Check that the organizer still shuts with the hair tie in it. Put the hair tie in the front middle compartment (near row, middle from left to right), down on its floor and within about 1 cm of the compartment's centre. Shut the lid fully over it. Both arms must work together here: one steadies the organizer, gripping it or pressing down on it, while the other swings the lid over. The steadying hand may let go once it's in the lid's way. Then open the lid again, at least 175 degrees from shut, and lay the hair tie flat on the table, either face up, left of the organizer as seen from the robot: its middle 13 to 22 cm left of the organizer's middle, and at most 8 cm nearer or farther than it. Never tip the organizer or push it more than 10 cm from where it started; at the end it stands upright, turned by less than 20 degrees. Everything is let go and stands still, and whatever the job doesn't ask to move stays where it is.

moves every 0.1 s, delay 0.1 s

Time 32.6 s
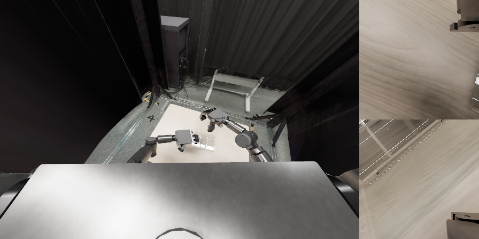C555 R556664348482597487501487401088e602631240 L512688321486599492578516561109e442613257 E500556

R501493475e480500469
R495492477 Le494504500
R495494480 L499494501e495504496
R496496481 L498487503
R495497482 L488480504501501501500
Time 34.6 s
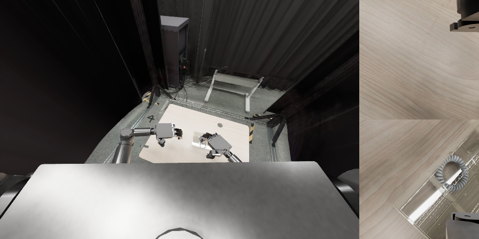C556 R548678308477597494500494400088e610623203 L480672325484598492578518560110e430622252 E500556

R500514499
R500511500
R500508500
R500507500
R500504500
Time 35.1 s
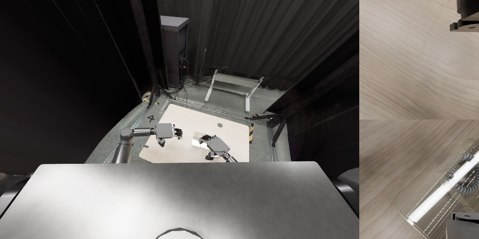C555 R547683308476597495500495400088e614624206 L480672325484598492578518560110e430622252 E500556

hold
hold
hold
R500503499
R500504499
R500503500
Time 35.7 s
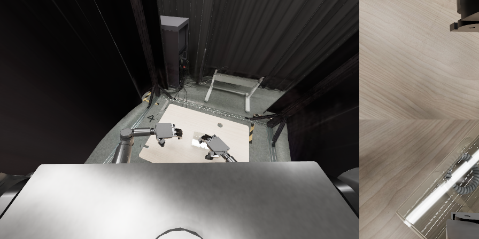C556 R547683309475597496500495400087e615624207 L480672325484598492578518560110e430622252 E500556

R500502499
R500502499
R500502499
R500502499
R501502499
R500502499
R500502499
R501502498
R500502498
R500502499
R500502499
R500502499
R501494496501500500500
R502486493502500501500
R497487499511499500495
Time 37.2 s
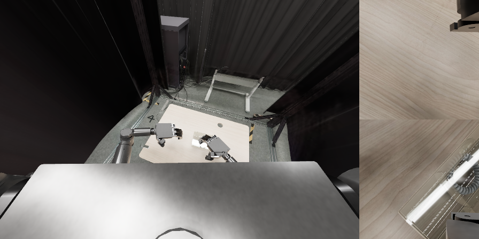C556 R548681307475597496500496400088e616625209 L480672325484598492578518560110e430622252 E500556

R491491506520499499495
R487498511525499498495
R485502516529500497495
R490513518521500498495
R495522519511499499495
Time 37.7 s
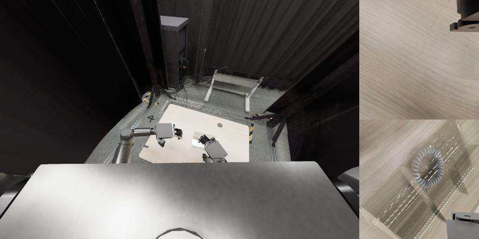C555 R542683312478591536502537407071e617628220 L480672325484598492578518560110e430622252 E500556

R500517518504500499495
R503510514501500500495
R503504511
R502500509
R501499506
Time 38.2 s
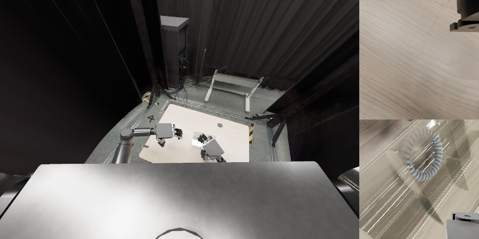C555 R543687320478589540502541409061e612631231 L480672325484598492578518560110e430622252 E500556

R500500503
R500494501
R500487500
R500481501
R501478501
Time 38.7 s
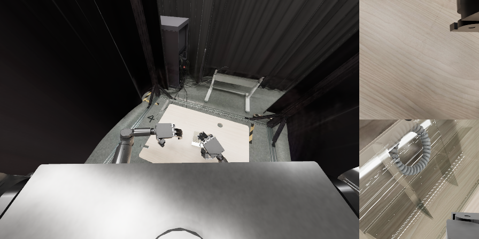C555 R542682321478589540502541409062e614630229 L480672325484598492578518560110e430622252 E500556

R501478502
R501480503
R501489502e508498499
Re505499503
hold
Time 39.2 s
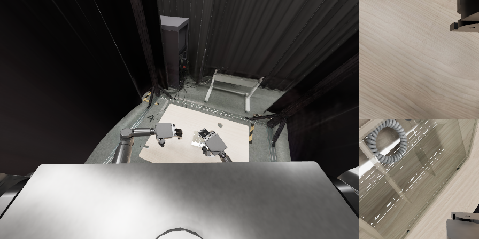C555 R543675322478589539502541409062e618629225 L480672325484598492578518560110e430622252 E500556

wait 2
R499501498
R499501496
R499508495
R498516494
R499514500
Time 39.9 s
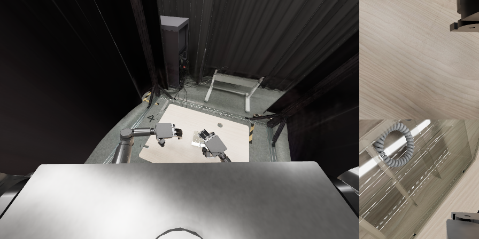C555 R543679320479590539502540408062e618629226 L480672325484598492578518560110e430622252 E500556

R502507508
R503503511
R503500512
R503490510
R502481506
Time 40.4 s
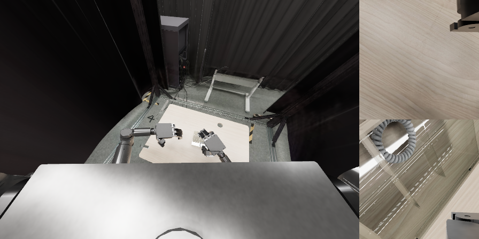C555 R543678325478589539502541409062e618629230 L480672325484598492578518560110e430622252 E500556

R502476509
R504473514499500500500
R506473520496500500500
R506474525494500500500
R507478531493500500500
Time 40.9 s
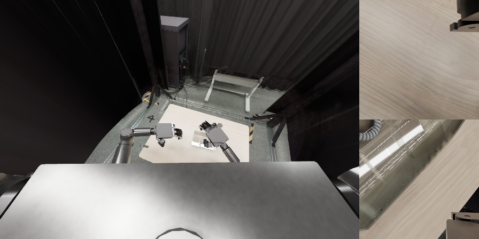C555 R546664334478591535502536407063e620629230 L480672325484598492578518560110e430622252 E500556

R509481536493500500500
R510486539492500500500
R509492540491500500500
R511500543490502500500
R512506544489505500500
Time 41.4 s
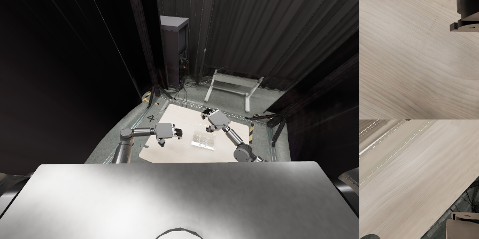C555 R552658355480596520501520402063e614629240 L480672325484598492578518560110e430622252 E500556

R512515542489507501500
R511521538489509501500
R510527533489510501500e459495528
R508532529488510503500
R506533523489509504500
